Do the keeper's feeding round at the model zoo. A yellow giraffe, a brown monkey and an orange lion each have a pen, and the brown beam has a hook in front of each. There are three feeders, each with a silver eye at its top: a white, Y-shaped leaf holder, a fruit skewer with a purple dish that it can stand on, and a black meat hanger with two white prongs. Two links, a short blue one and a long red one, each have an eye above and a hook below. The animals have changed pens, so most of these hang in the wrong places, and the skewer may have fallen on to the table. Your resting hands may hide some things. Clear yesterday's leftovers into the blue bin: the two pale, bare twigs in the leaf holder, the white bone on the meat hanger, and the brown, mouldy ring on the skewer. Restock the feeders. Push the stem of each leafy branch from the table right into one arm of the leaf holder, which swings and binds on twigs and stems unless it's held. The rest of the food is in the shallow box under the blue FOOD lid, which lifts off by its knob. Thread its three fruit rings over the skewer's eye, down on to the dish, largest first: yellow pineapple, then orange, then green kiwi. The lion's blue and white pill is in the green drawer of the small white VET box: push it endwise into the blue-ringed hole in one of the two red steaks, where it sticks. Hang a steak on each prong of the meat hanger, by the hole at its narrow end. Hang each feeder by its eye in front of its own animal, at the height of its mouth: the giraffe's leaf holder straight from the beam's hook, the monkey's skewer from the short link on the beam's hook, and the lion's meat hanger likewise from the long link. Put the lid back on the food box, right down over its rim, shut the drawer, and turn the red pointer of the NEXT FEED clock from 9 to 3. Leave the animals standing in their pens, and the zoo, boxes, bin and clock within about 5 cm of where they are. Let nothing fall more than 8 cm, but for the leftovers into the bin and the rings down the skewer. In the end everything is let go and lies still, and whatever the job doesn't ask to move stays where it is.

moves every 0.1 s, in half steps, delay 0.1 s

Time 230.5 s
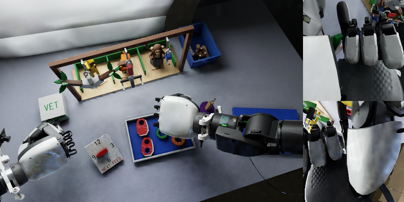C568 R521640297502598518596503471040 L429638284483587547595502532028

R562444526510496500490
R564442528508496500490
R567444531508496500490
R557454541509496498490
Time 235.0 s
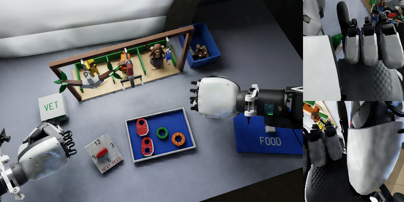C568 R541638308505598520597500477042 L429638284483587547595502532028

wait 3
R498470498
R495440495500498500500
R485450493498482500500
R478476490494470499500
R473502483491464496500
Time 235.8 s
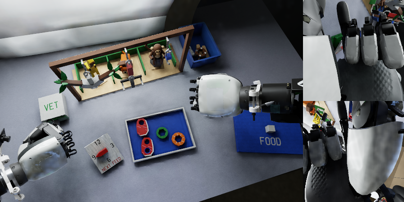C568 R539631304505599514599497487042 L429638284483587547595502532028

R466510477488462498500
R460514472486460497500
R460514472486458497500
R458514472486458497496
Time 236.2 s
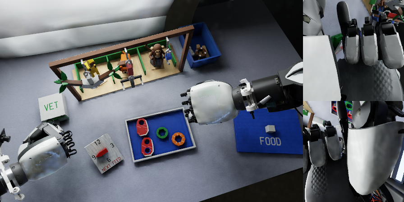C568 R534634300505600507599494510042 L429638284483587547595502532028

R459516470484460497500
R459516468484460497500
R459516468484460497500
R457518468484460497500
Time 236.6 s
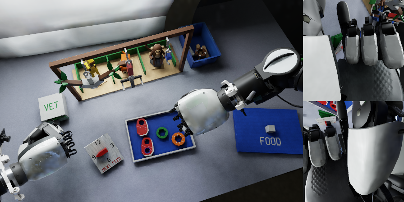C568 R528637293507600497591494540042 L429638284483587547595502532028

R457518468484458497500
R458518466482458497500
R460516466482460497500
R469512480490476498500
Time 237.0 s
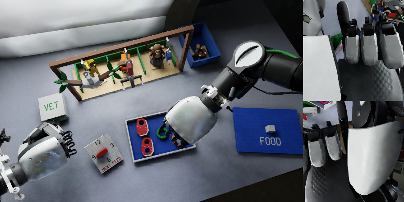C568 R522640287512599489577498563042 L429638284483587547595502532028

R473514483492478499500
R477514483490474498500
R486512489493480497500
R485514491496492499500
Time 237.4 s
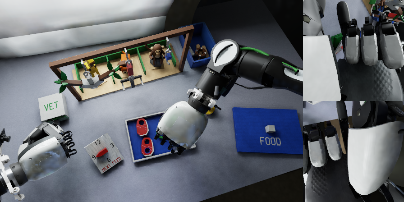C568 R518643285516598486568500574042 L429638284483587547595502532028

R491516494
R496518497
R500518498
R500518498
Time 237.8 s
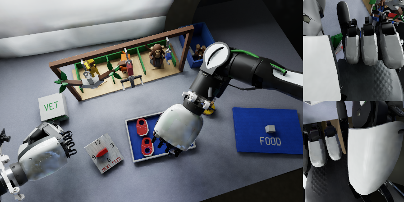C568 R517645284515598485567501574042 L429638284483587547595502532029

R500518498
R500514498
R500508500
hold
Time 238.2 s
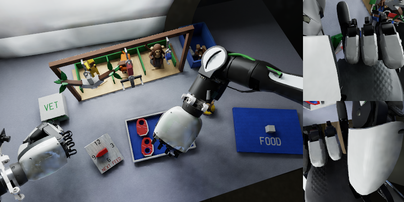C568 R517647284516598486567500575042 L429638284483587547595502532029

hold
hold
hold
R500506500
R502512500
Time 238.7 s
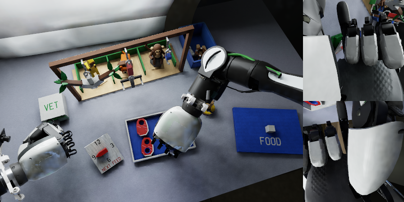C568 R517648284515598485567500574042 L429638284483587547595502532029

R502512500
R502512500
R500514500
R500514500
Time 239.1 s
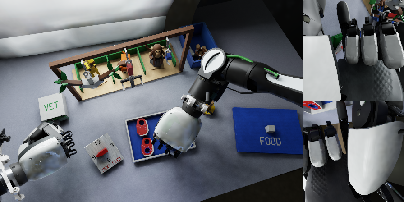C568 R517650284515598486567501575042 L429638284483587547595502532029

R500512500
R500510500
R500510500
R500510500
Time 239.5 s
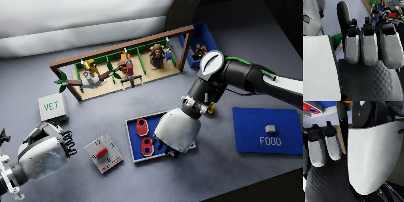C568 R517652284515598485567501575042 L429638284483587547595502532029

R500506500
R500500500
hold
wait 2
R500502502500500500477
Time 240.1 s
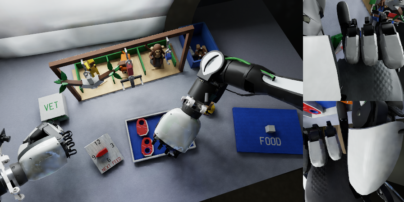C568 R517652284515598485567501574042 L429638284483587547595502532029

R502502502500500500477
R500502498500500500486
R500502498500500500486
R500502500500500500486
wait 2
R500490498
R500478500
R502456502500502500490
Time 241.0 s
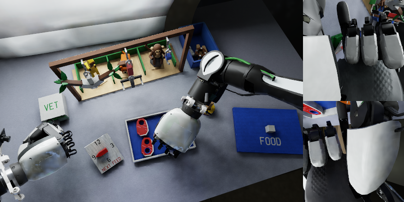C568 R517652284516598485567500574036 L429638284483587547595502532029

R503436505
R518436526502518502490
R533446543502532502490
R549454556502540500490
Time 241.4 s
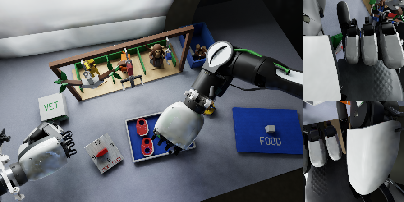C568 R519641287513597482574502567036 L429638284483587547595502532029

R556458559502540498490
R541468542502526500490
R537466540502528500490
R543462545502534500490
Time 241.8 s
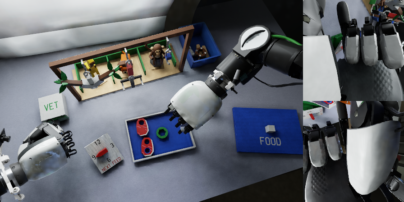C568 R527637295511597481586500551036 L429638284483587547595502532029

R529470532502524502490
R540470538502526500490
R542468538500528500490
R532470535502524500490
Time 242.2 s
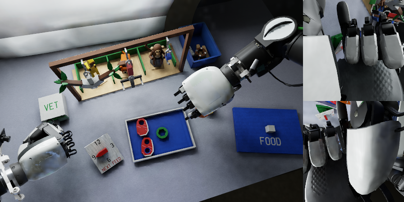C568 R533632301508597479594500535036 L429638284483587547595502532029

R534476535504524501490
R529478530502522500490
R528482526500520500490
R523484521502516502490
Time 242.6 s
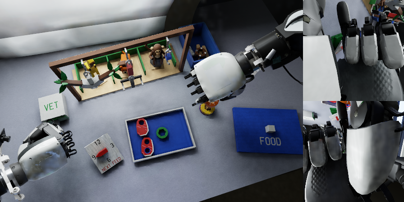C568 R538628307505598479598499519036 L429638284483587547595502532029

R515486515502512502490
R512496510500508500490
R507506505
R502510502
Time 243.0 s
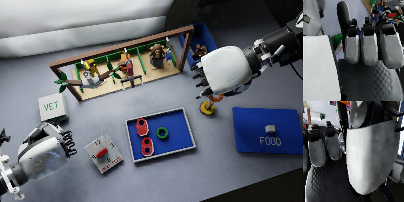C568 R541627309502598479599500513036 L429638284483587547595502532029

R504514501500504500490
R502514500
R502508498
hold
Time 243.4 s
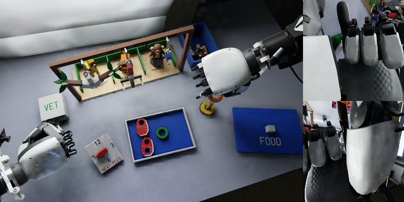C568 R541629310502598480599500512036 L429638284483587547595502532029

hold
hold
R498502500
R496508497
R499514496
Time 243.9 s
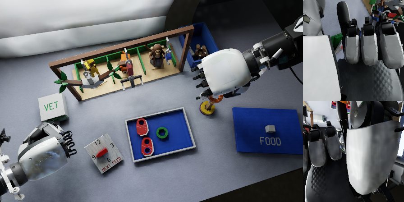C568 R541630309502598480599500512036 L429638284483587547595502532029

R500516498
R500518498
R500518500
R500518500
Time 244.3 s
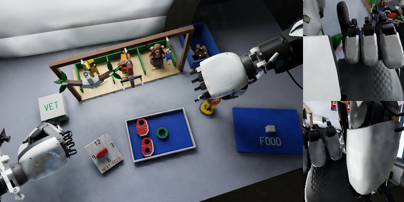C568 R541633309502598480599501512036 L429638284483587547595502532029

R500518500
R502516500
R502516500
R500514500
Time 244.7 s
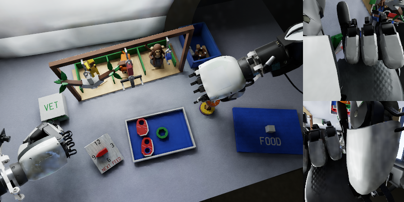C568 R541636309502598480599500512036 L429638284483587547595502532029

R500508500
hold
hold
hold
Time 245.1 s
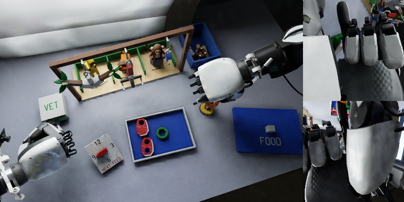C568 R541637309502598480599500512036 L429638284483587547595502532029

R500498500498500500514
R500500500498500500512
R500500502500500500508
R500500500500500500505
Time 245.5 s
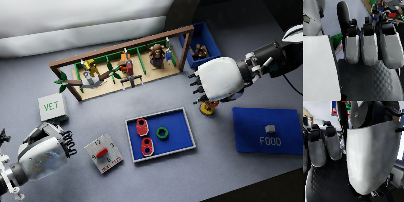C568 R541638309502598479599500511038 L429638284483587547595502532029

hold
hold
hold
hold
